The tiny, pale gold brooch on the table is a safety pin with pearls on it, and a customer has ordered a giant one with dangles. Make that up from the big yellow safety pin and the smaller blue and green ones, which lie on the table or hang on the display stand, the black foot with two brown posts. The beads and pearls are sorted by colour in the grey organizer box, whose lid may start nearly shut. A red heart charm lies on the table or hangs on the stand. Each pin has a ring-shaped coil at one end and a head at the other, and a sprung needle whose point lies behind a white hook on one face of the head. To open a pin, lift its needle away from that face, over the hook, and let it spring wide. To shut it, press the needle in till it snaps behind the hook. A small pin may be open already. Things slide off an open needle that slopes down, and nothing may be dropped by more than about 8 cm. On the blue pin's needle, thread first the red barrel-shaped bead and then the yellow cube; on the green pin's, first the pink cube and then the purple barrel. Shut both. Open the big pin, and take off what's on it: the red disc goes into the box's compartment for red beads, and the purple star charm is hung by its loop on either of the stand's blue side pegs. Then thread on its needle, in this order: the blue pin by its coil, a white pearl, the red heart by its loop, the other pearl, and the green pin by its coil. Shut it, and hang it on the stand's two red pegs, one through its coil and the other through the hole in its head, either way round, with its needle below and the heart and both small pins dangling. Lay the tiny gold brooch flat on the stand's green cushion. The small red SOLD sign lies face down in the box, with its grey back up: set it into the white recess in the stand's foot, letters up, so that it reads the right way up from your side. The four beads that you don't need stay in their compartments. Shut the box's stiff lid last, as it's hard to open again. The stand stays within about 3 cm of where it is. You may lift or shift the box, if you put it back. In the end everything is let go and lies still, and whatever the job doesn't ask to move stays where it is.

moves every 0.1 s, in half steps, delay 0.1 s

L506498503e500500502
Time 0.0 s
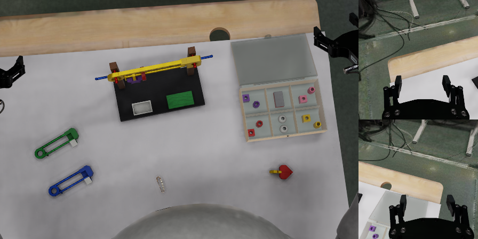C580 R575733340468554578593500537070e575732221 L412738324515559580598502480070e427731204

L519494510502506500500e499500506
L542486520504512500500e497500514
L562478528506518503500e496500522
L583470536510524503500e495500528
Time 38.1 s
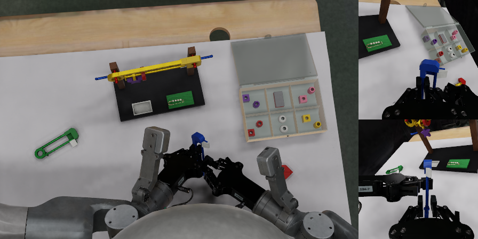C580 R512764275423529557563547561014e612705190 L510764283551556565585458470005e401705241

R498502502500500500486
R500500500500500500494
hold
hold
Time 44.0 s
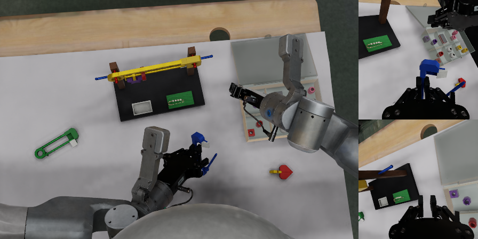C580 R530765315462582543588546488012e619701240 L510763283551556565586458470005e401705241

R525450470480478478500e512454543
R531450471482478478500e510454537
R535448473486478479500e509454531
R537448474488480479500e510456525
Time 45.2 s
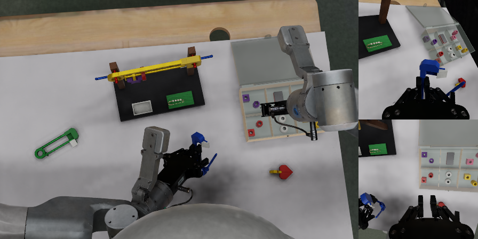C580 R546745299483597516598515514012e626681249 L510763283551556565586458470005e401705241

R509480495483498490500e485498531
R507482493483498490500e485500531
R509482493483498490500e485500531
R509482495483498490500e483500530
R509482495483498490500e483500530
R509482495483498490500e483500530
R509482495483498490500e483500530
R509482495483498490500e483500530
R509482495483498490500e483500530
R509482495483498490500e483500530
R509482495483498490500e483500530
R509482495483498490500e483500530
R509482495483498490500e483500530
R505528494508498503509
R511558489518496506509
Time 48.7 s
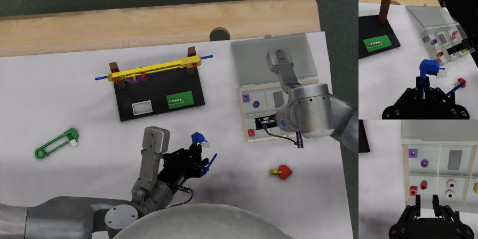C580 R547774297487599510598512515021e621691249 L510763283551556565586458470005e401705241

R497498508
hold
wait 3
R498514504502500500500
R495528506504502500500
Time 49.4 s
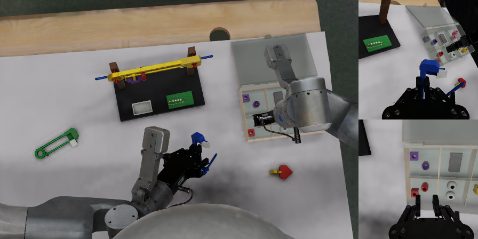C580 R547774299487599509598511515021e620692251 L510763283551556565586458470005e401705241

R494536499
R494534495
R496528498
R496522498
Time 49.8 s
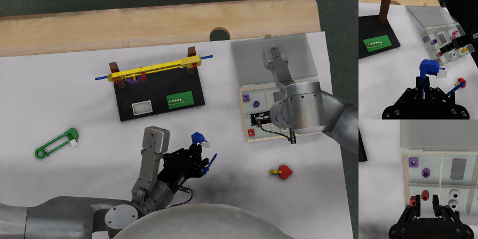C580 R546779300487599511598511514021e619694251 L510763283551556565586458470005e401705241

R496518496
R498512496
R498510496
R498512498
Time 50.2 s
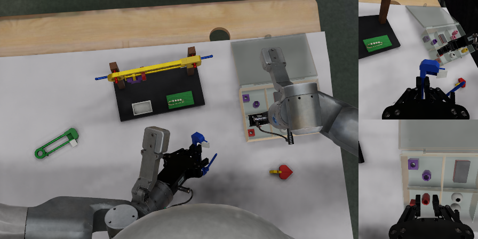C580 R545782300487599511598511514021e618695251 L510763283551556565586458470005e401705241

R498514498
R498514498e497496506
R498512496498500500495e499496506
R500506500500500500495
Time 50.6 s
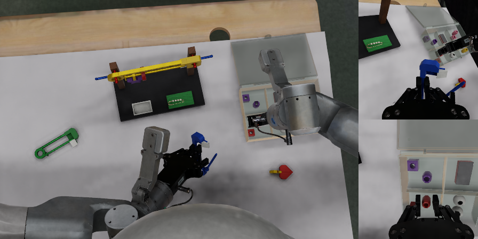C580 R545784300487599511598511514020e617695252 L510763283551556565586458470005e401705241

R498502500500500502481
R500502498500500500483
R502502498500500500487
R502502498500500500487
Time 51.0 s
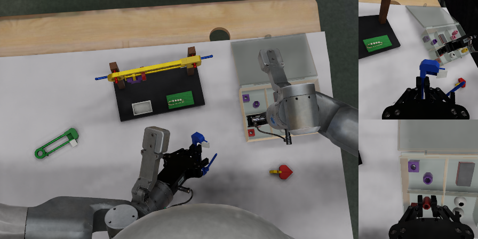C580 R545784300487599511598512514014e617695252 L510763283551556565586458470005e401705241

R502502498500500500487
R502502496
R502502496
R502502496
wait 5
R502472498 L498504504504502502496
R506442497 L497508508510504505496
R508432505 L495510508511502507496
R498432504502502504490 L495508508511502507496
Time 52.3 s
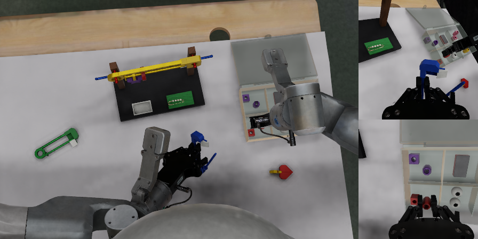C580 R546778299487599510598512514014e619692251 L509764284550554567586461467005e401705241

R486428501501504508490 L497508508511502507496
R486434503503504508490 L495510508512502505496
R469452489501508514490 L497510506512502505496
R450466473500512522490 L495510506511502507496
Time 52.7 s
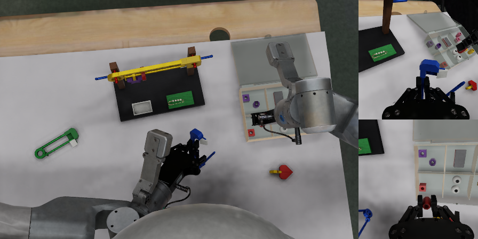C580 R543766297482598510598517511014e622688250 L509765286549550571587468463005e402706241

R447476467500510524490 L497508506509502507496
R449478465498510522490 L497510506510504505496
R447476465498512522490 L495510506512504505496
R447476465498510522490 L495510506511502507496
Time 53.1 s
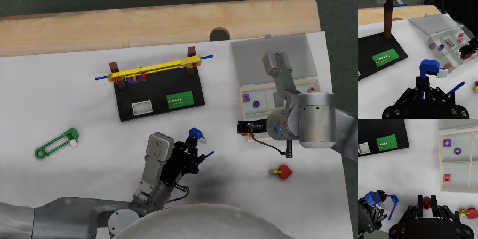C580 R532761291467594511594533502014e624687247 L508767288549546574587475458005e403707242

R472486479499506512490 L498506502506500505496
R478490484499506510490 L500506502504502502496
R473488485499506512490 L498506504506502503496
R472488481499504512490 L498506504508502505496
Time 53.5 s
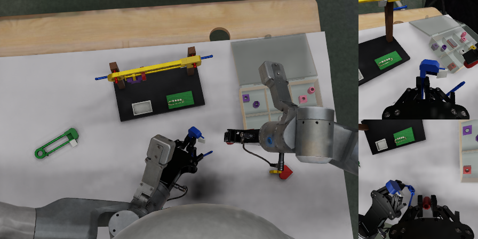C580 R525758286458590512590543497014e625687245 L507768289548544576588480456005e403707242

R477490488499504510490 L500504502506500503496
R483492490499504508490 L500504500504500502496
R487494493501504506490 L500504500
R489494493502504504490 L500504500502502502496
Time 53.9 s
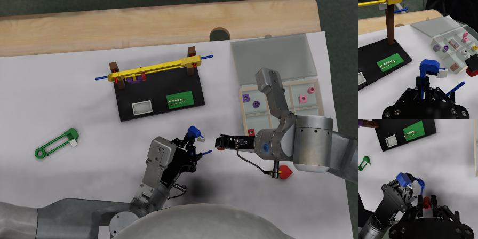C580 R521756283452587513587549494014e625688244 L507768290547542577588483456005e404708242

R492496495
R492502497 L498504504506502503496
R492506499500500502490 L497504508510502505496
R490510497e495518493 L497508508512502505496
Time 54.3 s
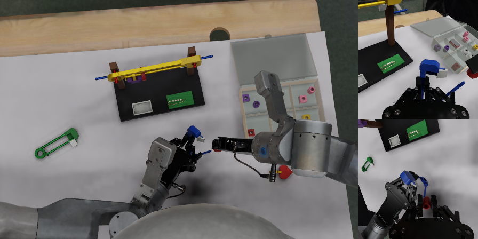C580 R519756282451586514586550493014e625689243 L506769290548540578588486454005e404708242

R494508499e495520491 L500506504508502505496
R494504499 L498506500
hold
hold
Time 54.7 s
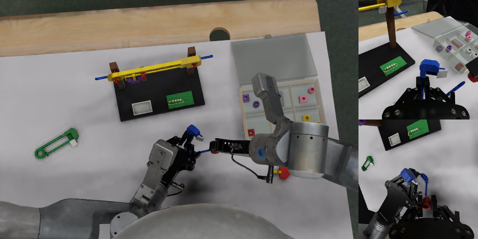C580 R518757282450586514586551493014e624691242 L506769291547538579588490453005e405708242

hold
hold
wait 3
R498502500
R496506502498500500490
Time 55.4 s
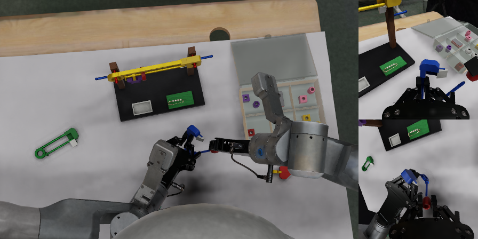C580 R518757282450586514586551493014e624691243 L506769291547538579588490453005e405708242

R496510500
R494510497
R494510497
R494510497
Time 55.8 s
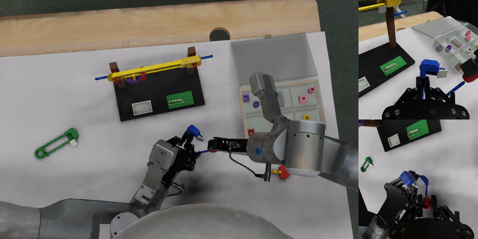C580 R517759282451586514586550493014e623693243 L506770291547538579588490453005e405708242

R494510497
R494510497e493518493
R496508498e495514493
R498504498
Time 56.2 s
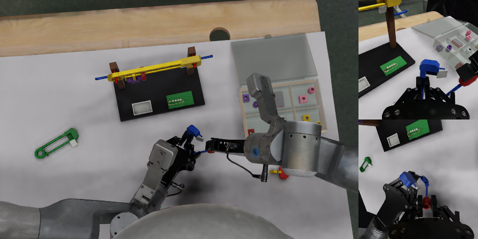C580 R516760282451586513586551493014e622695243 L506770291547538579588490453005e405708242

hold
hold
R494510499
R490520499
R490522499
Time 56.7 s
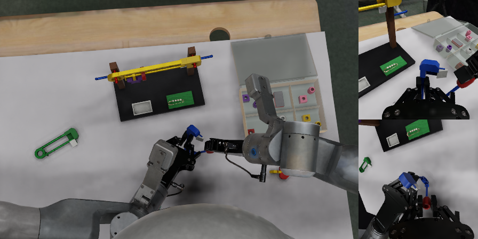C580 R515762282451586513586551493014e622696243 L506770291547538579588490453005e405708242

R494512499
R494510499
R494512499
R494514499
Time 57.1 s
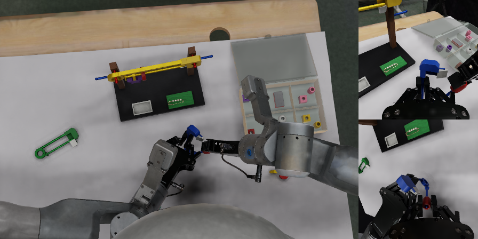C580 R514765282451586513586551493014e620698243 L506770291547538579588490453005e405708242

R494512499
R496506500
hold
hold
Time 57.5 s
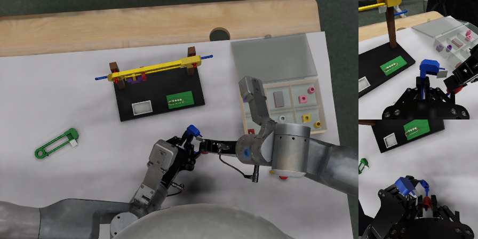C580 R513766282451586513586551493014e619699243 L506770291547539579588490453005e405708242

hold
R500502498500500502514
R500502498500500502508
R502502498500500500506
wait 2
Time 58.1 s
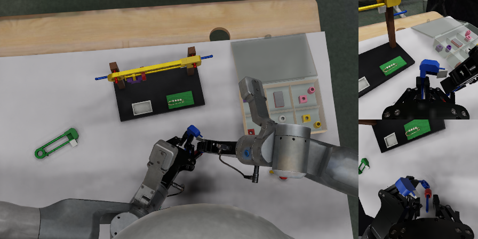C580 R513766282450585513585551493022e620699243 L506770291547538579587490453005e405708242

hold
R526472499498498496500
R551446497499498494500
R563464512503494488500
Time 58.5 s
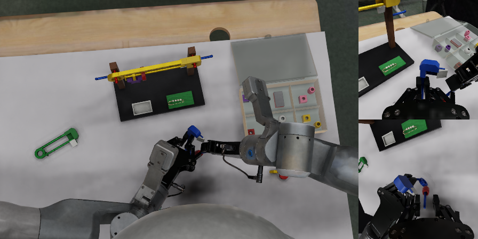C580 R516763281451586512586550492022e621697243 L506769291548538579587490452005e405708242

R570500527504494480500
R569514533502494476500
R569514533504494478500
R569514533504494478500
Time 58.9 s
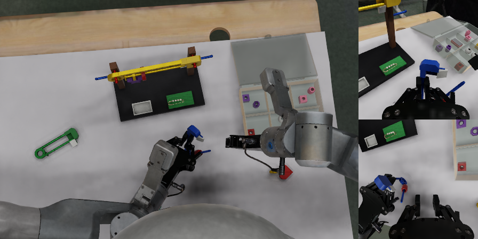C580 R530763285463592511593538498022e625690242 L506770291547538579587490453005e405708242

R571516531502494476500
R540508522501496486500
R540508520501496488500
R556514524502494482500
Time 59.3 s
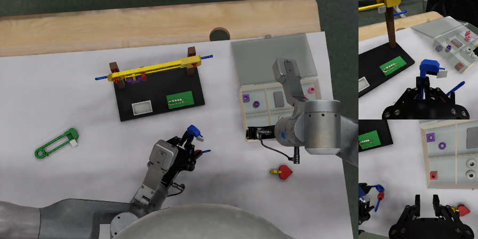C580 R541766290474596510597526502022e625688243 L506770291547538579587490453005e405708242

R569518531502494476500
R567516531502494476500
R565516531502494478500
R560514528502494480500
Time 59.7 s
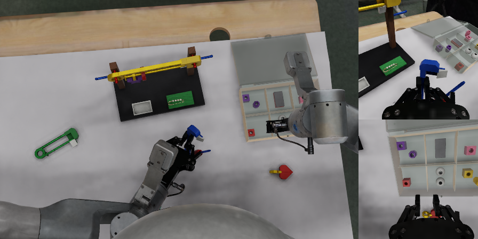C580 R554770295489599510599510506022e625687244 L506770291547538579587490453005e405708242

R538508518501496488500
R529506515501496490500
R533506515501496488500
R530506517501496490500
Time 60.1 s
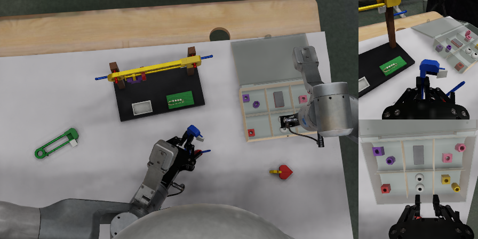C580 R563772298499599511600500510022e625687245 L506770291547538579587490453005e405708242

R523504514503498492500e501486512
R517504512503498494500e501484512
R517500512501498494500
R515500510
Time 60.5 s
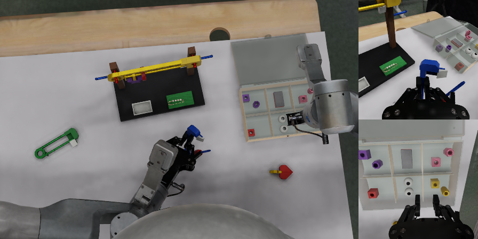C580 R568774300504599511599494512022e625685246 L506770291547538579587490453005e405708242

R511500507500498496500
R511502507
R511502507502498496500
R509500507
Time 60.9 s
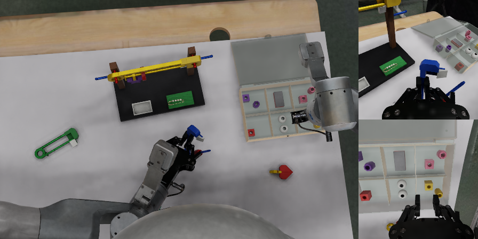C580 R570774301507599512599492513022e625685247 L506770291547538579587490453005e405708242

R506500503e499490508
Re499490508
R501496506
R500496504
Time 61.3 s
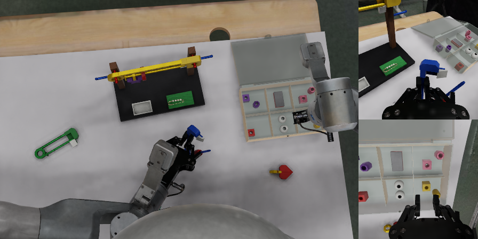C580 R571775301508599512599491513022e625684247 L506770291547538579587490453005e405708242

hold
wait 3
R502512504500502498500
R504526504
R502532502
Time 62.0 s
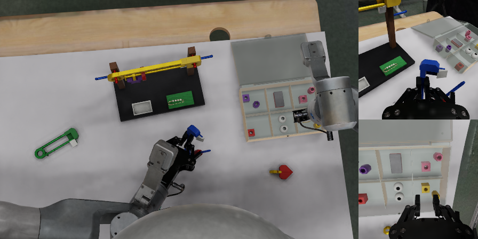C580 R572776302508599512599490512022e625684248 L506770291547538579587490453005e405708242

R500530500
R500526500
R500522500
R500518498
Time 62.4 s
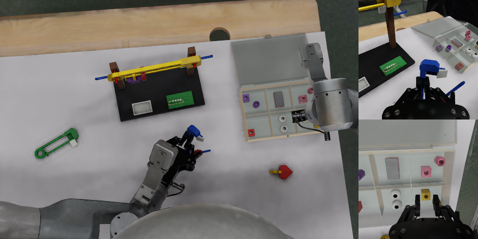C580 R572781303509599512599490512022e624686249 L506770291547538579587490453005e405708242

R500510498e497496510
R500510498e497494510
R502508504
R502510504
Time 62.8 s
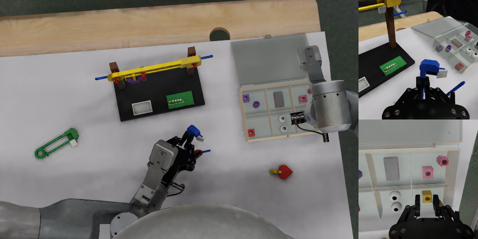C580 R572783302509599512599490512022e624686249 L506770291547538579587490453005e405708242

R500512504
R500508502500500500495
R498506498498500498495
R498504498500500500480
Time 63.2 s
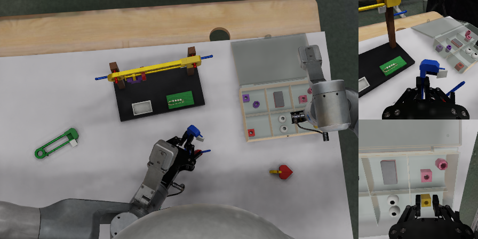C580 R573785303509599512599489512019e623687250 L506770291547538579587490453005e405708242

R498502500500500500482
R500502500500500500485
R498502500500500500486
R498502500500500500486
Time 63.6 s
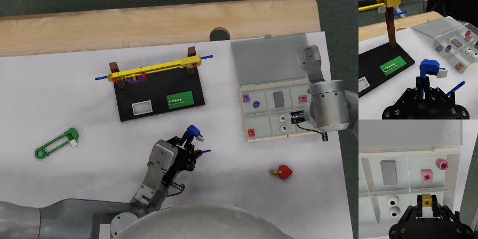C580 R572785303509599512599489512015e623686250 L506770291547538579587490453005e405708242

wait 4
R496470496 L503500506502498498496
R495442493 L505500513506498499496
R494438503 L507498511506500499496
R487438507502500502490 L507498509504498498496
R477432506501504506490 L509498511504498496496
